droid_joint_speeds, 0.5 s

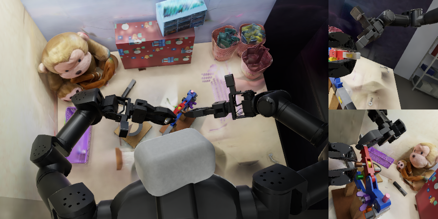R joints -47 -67 68 -102 -100 36 29, 379 -101 202, 10 91 -41, 45 -40 -79, 13. L joints -47 36 -64 -69 -11 -66 -31, 355 -39 232, -23 -94 -26, -37 33 -87, 16. Camera 6 15 1266, 35 -2 -93, -10 -99 -2

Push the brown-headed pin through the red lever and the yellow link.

[-0.01, 0.02, 0.00, 0.01, -0.01, 0.01, -0.02, 1.00, 0.00, 0.00, 0.00, 0.00, 0.00, 0.00, 0.00, 0.83]
